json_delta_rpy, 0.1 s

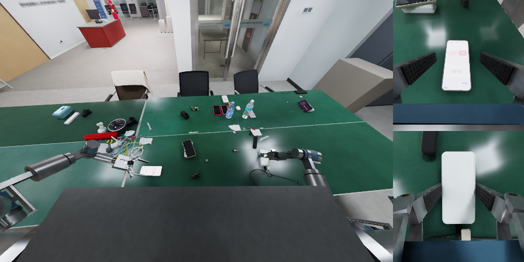R 444 -566 18, 36 -10 -93, -27 -96 0, 68. L 342 372 55, -1 -71 -70, -100 1 0, 91. Base. Camera 56 -2 882, 62 0 -79, -1 -100 0

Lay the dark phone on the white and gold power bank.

{"right": {"position": {"x": -3.6, "y": 2.2, "z": 2.8}, "rotation": {"roll": 0.1, "pitch": 0.4, "yaw": -0.1}, "grip": 0.29}, "left": {"position": {"x": 1.7, "y": -2.9, "z": -3.2}, "rotation": {"roll": -0.3, "pitch": -0.1, "yaw": 0.2}, "grip": 0.99}}
